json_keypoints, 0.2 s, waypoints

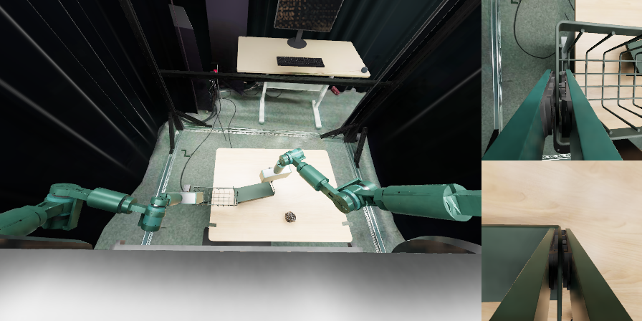R 432 -195 71, 8 1 -100, 23 -97 1, 4. L 296 223 184, 34 -9 -94, -1 -100 9, 6. Base. Camera 60 1 987, 48 -2 -88, 1 -100 2
{"right": {"points": [422.3, -195.9, 190.4, 429.0, -182.7, 70.7, 434.7, -206.4, 70.9]}, "left": {"points": [255.8, 233.7, 296.3, 295.9, 210.0, 185.0, 296.2, 236.1, 182.6]}, "base": [0.0, 0.0, 0.000]}

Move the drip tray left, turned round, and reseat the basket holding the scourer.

{"right": {"points": [421.4, -194.9, 186.9, 428.6, -184.7, 67.1, 432.4, -204.3, 67.3]}, "left": {"points": [255.7, 233.6, 296.2, 295.9, 213.0, 184.5, 296.1, 232.9, 182.7]}, "base": [-0.1, -0.1, -0.001]}
